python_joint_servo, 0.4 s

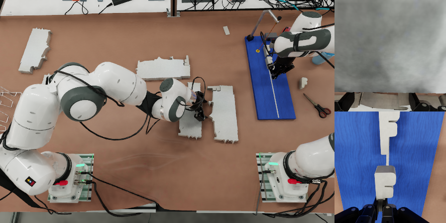R joints -1 17 -1 -130 -1 133 -3, 466 -543 71, -24 -1 -97, 2 -100 0, 10. L joints -39 52 -31 -103 -30 181 -111, 298 -170 18, -4 -58 -81, 100 -6 -1, 88. Camera -64 18 1047, 33 2 -94, -1 -100 -2
right.servo_j([-0.018, 0.292, -0.012, -2.267, -0.018, 2.319, -0.045])
right.gripper.move(0.010)
left.servo_j([-0.679, 0.910, -0.537, -1.800, -0.528, 3.155, -1.930])
left.gripper.move(0.088)

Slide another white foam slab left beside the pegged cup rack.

right.gripper.move(0.000)
left.servo_j([-0.630, 0.801, -0.534, -1.938, -0.551, 3.145, -1.940])
